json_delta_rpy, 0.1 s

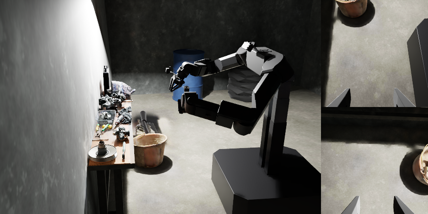R 600 -236 180, 57 3 -82, 6 -100 0, 32. L 569 132 163, -2 -71 -71, -100 3 0, 42. Base. Camera 867 1770 796, -9 -93 -34, -100 10 0

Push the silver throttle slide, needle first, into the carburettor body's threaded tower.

{"right": {"grip": 0.33}, "base": {"forward": 4.7, "left": 1.2, "turn_left": 0.1}}
